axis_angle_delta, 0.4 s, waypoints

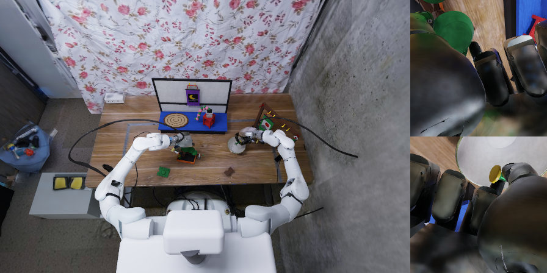R 571 -268 102, -22 36 -91, -92 -37 8, 3, tips 6 -165 232, 5 -176 234, 9 -149 145, 31 -152 139, 49 -153 126. L 511 80 164, 21 15 -97, 56 -83 0, 52, tips -37 142 229, -38 208 227, -17 158 128, 3 162 122, 21 171 111. Camera -80 -21 1379, 48 -2 -88, -2 -100 1

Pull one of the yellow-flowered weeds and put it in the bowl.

right position: 0.5 0.4 -5.3; rotation: -0.74 -0.55 0.38 24.4; gripper: 0.0; thumb: 0.0 0.1 0.0; index: 0.0 0.1 0.0
left position: 0.1 0.1 -0.2; rotation: 0.65 0.08 0.76 0.4; gripper: 3.6; thumb: 0.0 0.0 0.0
